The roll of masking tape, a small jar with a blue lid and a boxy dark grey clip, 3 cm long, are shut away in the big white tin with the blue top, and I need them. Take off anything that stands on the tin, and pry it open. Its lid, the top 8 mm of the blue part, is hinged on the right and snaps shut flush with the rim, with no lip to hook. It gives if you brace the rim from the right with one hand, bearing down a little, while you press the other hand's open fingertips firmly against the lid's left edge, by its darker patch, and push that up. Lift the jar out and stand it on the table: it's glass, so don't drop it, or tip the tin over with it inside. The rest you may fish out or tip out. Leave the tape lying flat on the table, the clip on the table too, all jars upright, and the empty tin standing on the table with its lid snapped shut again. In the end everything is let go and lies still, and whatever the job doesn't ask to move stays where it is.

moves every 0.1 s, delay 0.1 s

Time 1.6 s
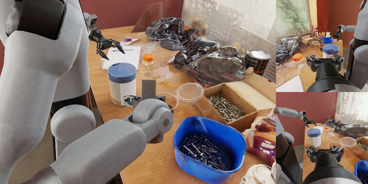C537 R502626411494546588600503506102e444591282 L476622479563534430427497432102e350569492

R474503548503479499500 L497503485497517497500e526483544
R478502543502482499500 L495505487498516498500
R481501538502484500500 L496504488498514497500
R488500527502489500500 L498503493499509498500e520484527
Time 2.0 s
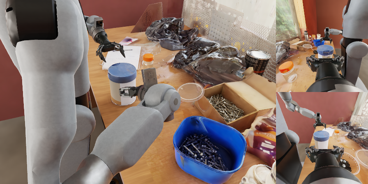C537 R492627429469544585594501533102e462602293 L474622472546527415412499452102e360566507

R493501519501493500500 L499502496499505499500e517476526
R496501509500497500500 L498503498500503500500
R499500503 L498503499
hold
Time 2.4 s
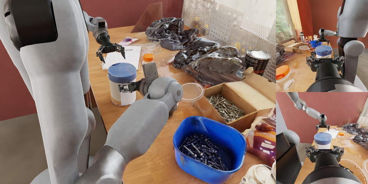C537 R489627435462542582591501542102e469606300 L474623470540526412409500459102e366561515

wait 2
R497501505 L503501496
R495502509500499500500 L505502491
R489501517 L507502482500499501500e504491507
R488502521501498500500 L509502476e504491507
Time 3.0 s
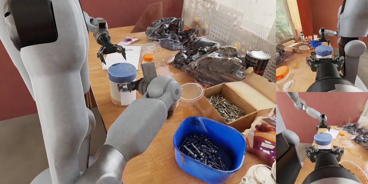C537 R487628439462543582591500542102e469608302 L477624467542526413410500457102e367561515

R488501519 L505501477
R493501514 L504500483
R495501510 L504499489
R496500509 L503499491
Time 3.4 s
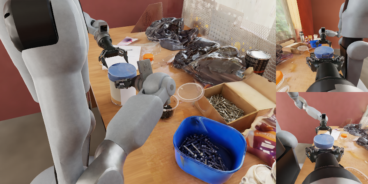C537 R484628444461542582590500543102e470610306 L478624460541526413410500457102e368559517

R497500507 L503499493
R497500505 L502499494
R496500504 L502496495
R496500504 L501494495
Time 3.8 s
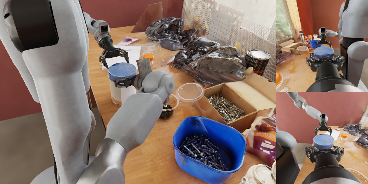C537 R484629446461543582590500543103e470611308 L479624459541527413409500458102e368560517

R496500504 L501490494
R496500503 L501487493
R496500502 L502481491
R496499502 L503478490
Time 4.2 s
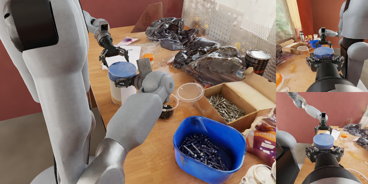C537 R484629446461543582590500543103e470611308 L479621459541528413410499457102e367558517

R496499502 L504475487
R496499502 L505474485
R496499502 L507473481
R495499502 L507475478
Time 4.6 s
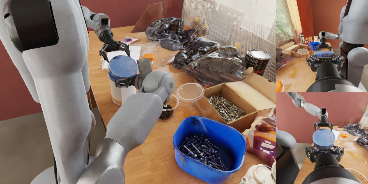C537 R484629446461543582590500543103e470611308 L481613456541527413410500457102e366557516

R494499502 L507479476
R494500502 L507483476
R495500501 L507488477
R495501500 L508491477
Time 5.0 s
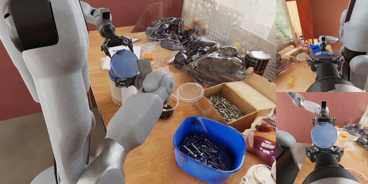C537 R485629446462543582590499543103e470611308 L486603446542526413410501457102e368556518

R497502496 L508494476
R499504492 L508496475
R505503482 L509499475
R511502474 L509501475
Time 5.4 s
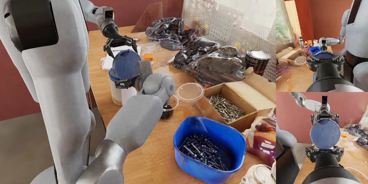C537 R484629444461542582590500543103e469610306 L490600438542525413410501457102e372555521

R519495465 L508504476e517501509
R520488459 L507505477e514510504
R522481460 L505503481
R520476462 L503499484
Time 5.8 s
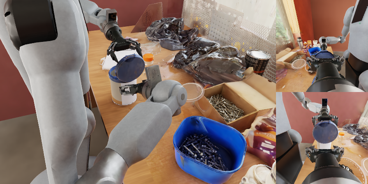C537 R491626429460541582590501544103e470604296 L494600429541526413410501457102e379555525

R516475470499500499500 L501491493502500501500
R513477477498500498500e512478479 L500484500503500502500
R507482488497500498460e515480484 L495484517511500505500
R505489493495500497460 L491486530518500508500
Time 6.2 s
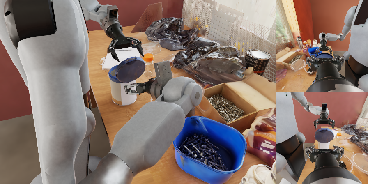C537 R497616418461543581590501543098e472596288 L495597428541532414410499457102e381554526

R500492498495500497460 L490491532523501510460
R500493499495500496466 L493497530523500509460
R500493500495499496478e519487495 L494504527523501510471
R500493500495499497489e522485495 L495506526522501510490
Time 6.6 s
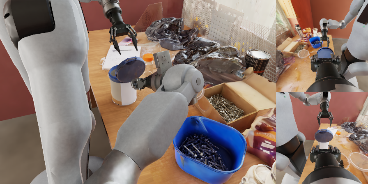C537 R497613417463551578590501543047e478592286 L491596442533563430410499456069e382544528

R500494498494499497500 L493509523523501510500
R499493499494499497500 L492511520523501511500
R500493500494499496500 L490513515523501511500
R500493500495500496500e520486498 L487519519525500512500
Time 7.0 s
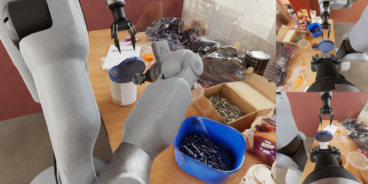C537 R498611417465559573590501543041e485588285 L489600451521587455410499457064e399518531

R500493499495500497500e521483497 L485521514524501512500e572390456
R500495498494499497500 L486521512523501512500e578408440
R500493500495499497500 L484523509524501512500
R499493500495499497500 L486524505523501511500
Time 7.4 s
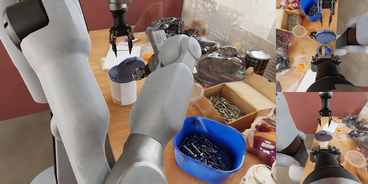C537 R498609416468566568590501543041e493582285 L483609457505599488410499456064e428476513

R499495499496499497500e533448487 L488519502517502508500e565470431
R503500495495500497500e524457490 L493514502512501505500e544483445
R500500498 L497507501505500503500
hold
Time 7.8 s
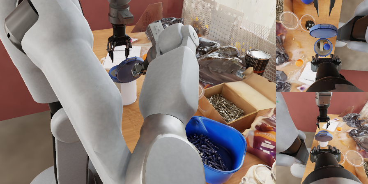C537 R498607417469570564590500543041e503569282 L479616458494599510410500456064e452463488

hold
hold
hold
L500500499499505500500
L500500498498510501500
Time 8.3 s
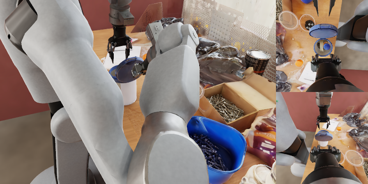C537 R498607416469571564590500543041e504568282 L479616458495599510409499460064e453463487

L498500497495518502500e496492487
L499500496493526502500e495490486
L498500499494529503500
L498500496493530503500
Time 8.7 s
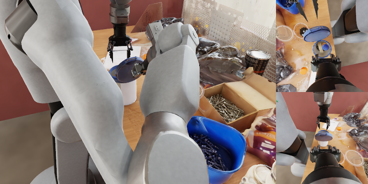C537 R498607416469571564590501543041e504568282 L479616456494600504401495489064e452461485

L500500496493530502500
L500500496493530503500e497510521
L500500496492531503500e498513525
L502500493491531502500
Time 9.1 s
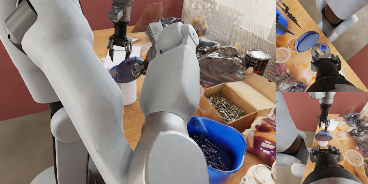C537 R498607416469571564590501543041e504568282 L479616454490599497407491537064e451463489

L501500495492530503500
L501500496492530503500
L502500496493529502500e505513515
L502500495493528502500e506515516
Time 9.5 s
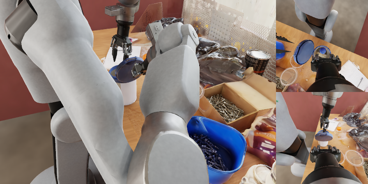C537 R498607416469571564590501543041e504568282 L478616452483598492435495575064e452467494

L502500495494521502500
L503499497497513501500
L502499498499506500500
hold
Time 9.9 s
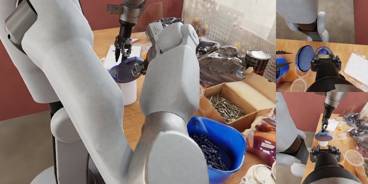C537 R498607416469571564590501543041e504568282 L478616450478597490457499590064e454471498

hold
hold
L498506498500499500500
L495512497500498500500
L490523495500497500500
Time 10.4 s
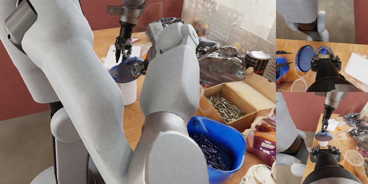C537 R498607416469571564590501543041e504568282 L478619449478597490456499590064e457473498

L488532495500497500500
L489534497
L494533499e524527507
L498526500e518523507
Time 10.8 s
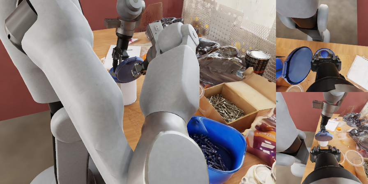C537 R498607416469571564590501543041e504568282 L475630448479597490454499589064e464479499

L500518498
L502510499
L501506500
L501503501500499500467
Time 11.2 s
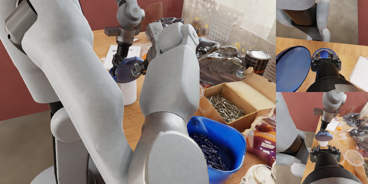C537 R498607416469571564590501543041e504568282 L475637448478597489454500589064e469486501

L500501501500499500467
L500500500500499500477
L500500500500500500480
L500493500500500500480
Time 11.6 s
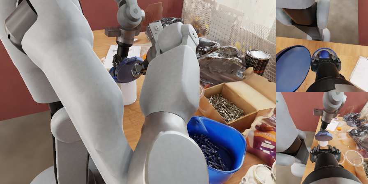C537 R498607416469571564590501543041e504568282 L475637448478597489454499589051e469486501

L500486500500500500480
L500475500
L501468499
L502461499
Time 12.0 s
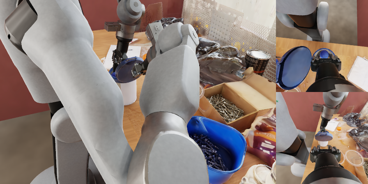C537 R498607416469571564590501543041e504568282 L475630448478597489453499588051e464481501

L501456499e461478507
L501453499e458480507
L502452498
L502453499
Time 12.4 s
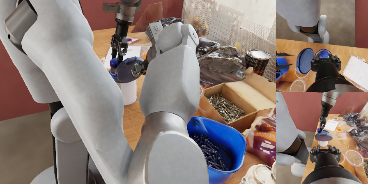C537 R498607416469571564590501543041e504568282 L475609448477597489453499588051e447471502

L503455500
L503467500
L503478500e482499506
L501489500e491503507
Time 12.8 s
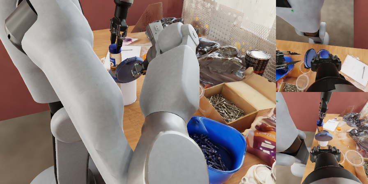C537 R498607416469571564590501543041e504568282 L475596449478597490454499589051e436466501

L502496498
L501499499
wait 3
L508499501500497500490
L515500503500493500490
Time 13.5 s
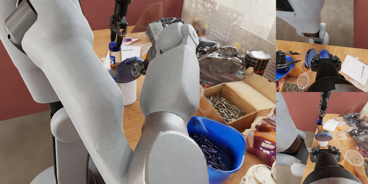C537 R498607416469571564590501543041e504568282 L475595448478597489453500588051e435466503

L530501509500487500490
L541502512500482500490
L553501515501478500490
L556501516501476500490e525511502
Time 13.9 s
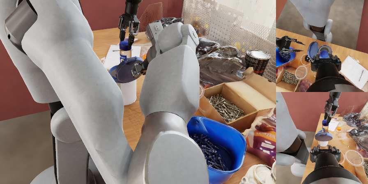C537 R498607416469571564590501543041e504568282 L488595451481597484436500577051e440467502

L556506516500475499490e524515506
L552510513499475499490
L542524512500475500490
L534535511501474500490
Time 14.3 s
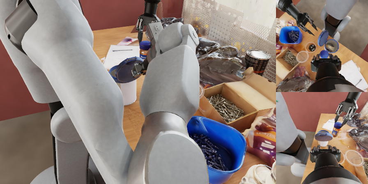C537 R498607416469571564590501543041e504568282 L512600457489597478410500544051e451474503

L520547508501476501490
L513553505500479500490e524530512
L504555503500484501490e522534515
L502552500499487501490
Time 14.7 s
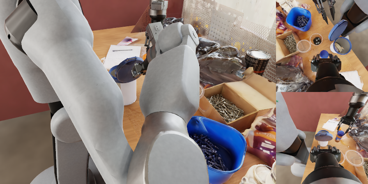C537 R498607416469571564590501543041e504568282 L519621460496597476401500514051e461483505

L502542498499491500490
L501533500500494500490
L500522501500497501490
L499516501
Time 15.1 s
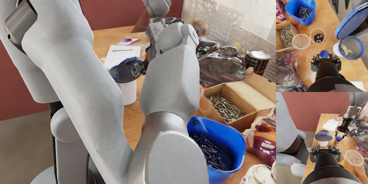C537 R498607416469571564590501543041e504568282 L519634459499597475400500504051e467492507

L500510501
L499508501
L500504500501500500530
L500502500501500500530
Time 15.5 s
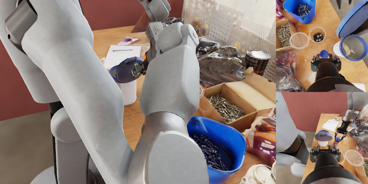C537 R498607416469571564590501543041e504568282 L519638459498597475400499504054e469494507

L500497500500500499524e496500504
L499492500500500500508e493498505
L497479499
L496469499501498500500
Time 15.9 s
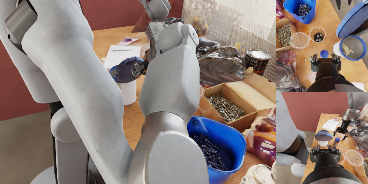C537 R498607416469571564590501543041e504568282 L519635459498597476400499503080e467493508

L488461498503493500462
L478458496504489501462
L465465492506486502473
L455474491507484502491
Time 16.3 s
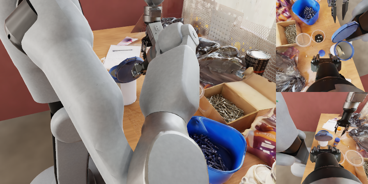C537 R498607416469571564590501543041e504568282 L512617459501598483401499486045e455482509

L448487489507485502500
L447496490507486502500
L451503491506488502500e490483489
L459505492504490502500e497481483
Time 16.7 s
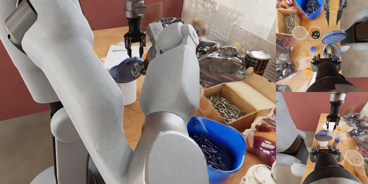C537 R498607416469571564590501543041e504568282 L495614456502600492406499465043e446477509

L471506498504494502500
L481505499503496501500
L490503499e503489486
L495501499e503490487
